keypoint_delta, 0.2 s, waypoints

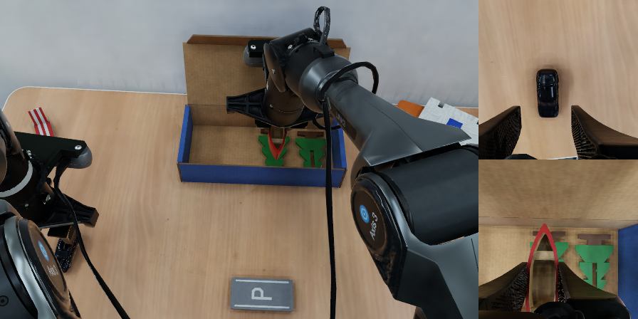R 62 566 456, -1 94 35, 100 3 -3, 28. L -263 579 269, 1 100 0, 99 0 -16, 46. Camera 655, 0 83 56, 100 0 0

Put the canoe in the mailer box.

R502496503532502498476500499 L499503501493501499502500497
